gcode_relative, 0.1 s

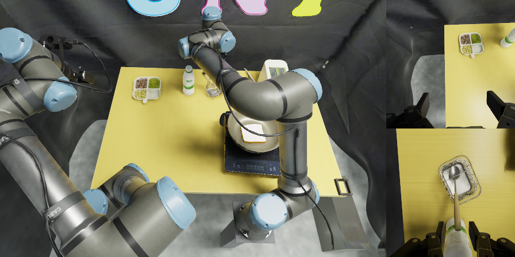R 710 -97 174, 0 0 -100, -100 -2 0, 42. L 376 367 418, 48 -1 -88, -1 -100 0, 88. Camera -177 -27 1035, 52 -1 -85, 2 -100 3

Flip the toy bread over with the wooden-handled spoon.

T1 G91 G1 X0.0 Y-0.5 Z-5.2 A-0.1 B0.4 C0.7 S41.8
